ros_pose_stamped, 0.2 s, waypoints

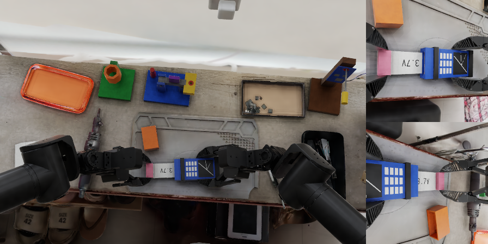R 324 4 20, -6 74 -67, 100 8 0, 58. L 313 158 23, 4 -58 -81, -100 -7 0, 39. Camera 155 48 1155, 26 1 -97, 4 -100 0
right_pose: {position: {x: 0.3238, y: 0.0036, z: 0.0199}, orientation: {x: -0.621, y: -0.670, z: -0.276, w: 0.299}}
right_gripper: {position: 0.0581}
left_pose: {position: {x: 0.3133, y: 0.1579, z: 0.0230}, orientation: {x: 0.695, y: -0.651, z: 0.223, w: 0.208}}
left_gripper: {position: 0.0395}

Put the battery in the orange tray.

right_pose: {position: {x: 0.3236, y: 0.0037, z: 0.0199}, orientation: {x: -0.621, y: -0.670, z: -0.276, w: 0.299}}
right_gripper: {position: 0.0177}
left_pose: {position: {x: 0.3122, y: 0.1756, z: 0.0273}, orientation: {x: 0.696, y: -0.651, z: 0.223, w: 0.207}}
left_gripper: {position: 0.0000}
